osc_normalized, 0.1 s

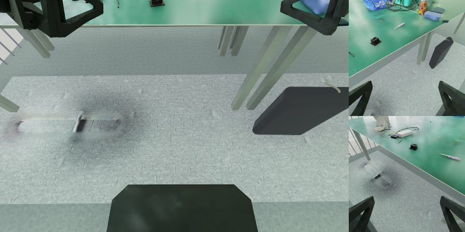R 505 -181 177, 68 61 -41, 67 -74 0, 99. L 505 179 177, 67 -61 -41, -67 -74 0, 100. Base. Camera 218 25 292, 50 1 -86, 0 -100 -1

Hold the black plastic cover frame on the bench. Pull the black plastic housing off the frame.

[0.000, 0.000, 0.000, 0.000, 0.000, 0.000, -0.99, 0.000, 0.000, 0.000, 0.000, 0.000, 0.000, -0.99, 0.031, 0.002, 0.002]
